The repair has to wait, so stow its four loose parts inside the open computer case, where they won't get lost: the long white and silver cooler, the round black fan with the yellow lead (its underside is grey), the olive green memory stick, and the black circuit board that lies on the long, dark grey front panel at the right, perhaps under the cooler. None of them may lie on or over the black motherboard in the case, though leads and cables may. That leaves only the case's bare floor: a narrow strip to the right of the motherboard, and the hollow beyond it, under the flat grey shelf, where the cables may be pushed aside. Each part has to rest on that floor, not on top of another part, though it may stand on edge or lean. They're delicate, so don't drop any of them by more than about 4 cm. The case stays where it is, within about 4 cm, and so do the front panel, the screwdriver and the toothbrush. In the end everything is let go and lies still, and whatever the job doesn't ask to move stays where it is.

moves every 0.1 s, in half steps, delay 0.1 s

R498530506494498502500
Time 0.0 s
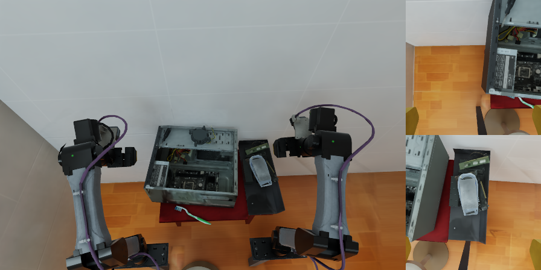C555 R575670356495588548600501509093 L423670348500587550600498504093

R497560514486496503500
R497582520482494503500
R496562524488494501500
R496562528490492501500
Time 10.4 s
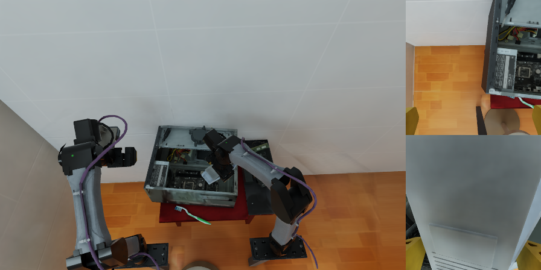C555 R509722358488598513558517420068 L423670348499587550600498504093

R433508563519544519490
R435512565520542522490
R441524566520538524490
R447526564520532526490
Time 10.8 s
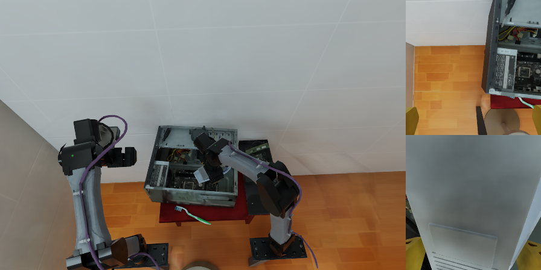C555 R502730362486598514542519411068 L423670348499587550600498504093

R458528559520526526490
R471516546516520521490
R477512540515514519490
R479504541514512521490
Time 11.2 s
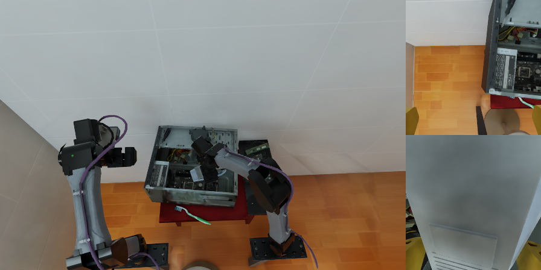C555 R498738365482597518532523408068 L423670348499587550600498504093

R481506541515510519490
R483506537513508517490
R485502537513508517490
R487496537513508517490
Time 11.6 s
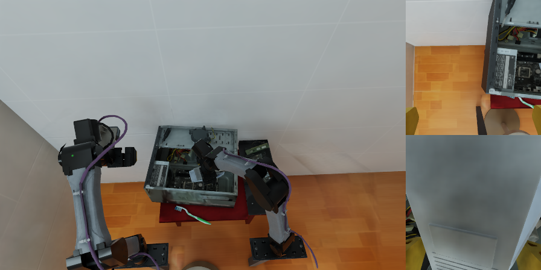C555 R497744365478596518529524407068 L423670348499587550600498504093

R489492539513508515490
R489492539513508515490
R491494539513508513490
R493492536513506513490
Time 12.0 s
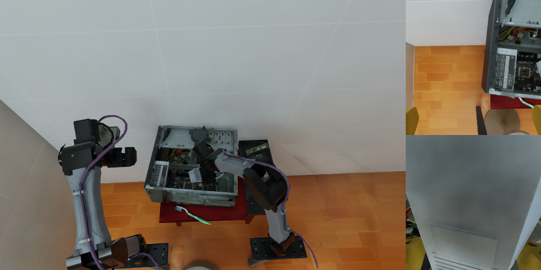C555 R496746366476595519527525407068 L423670348499587550600498504093

R493486536513506511490
R493480536513506511490
R491476535513506511490
R493476534513506509490
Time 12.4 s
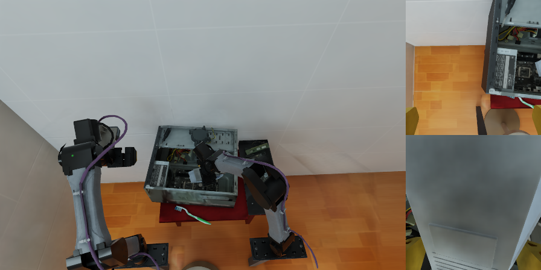C555 R496747366475595519526526407068 L423670348499587550600498504093

R496476532511504509490
R496478528510504507490
R496480522508502505490
R495482514508500505490
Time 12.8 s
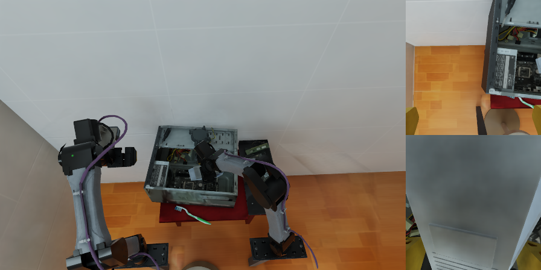C555 R496746369474594522524529407068 L423670348499587550600498504093

R493484510506500504490
R494484506
R496486504
R498488502
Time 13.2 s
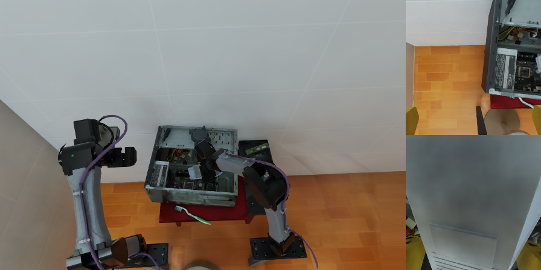C555 R496746370473593523523530408068 L423670348499587550600498504093

R498488502
R498488502
R498488502
R498488502
R498490502
R500494500
hold
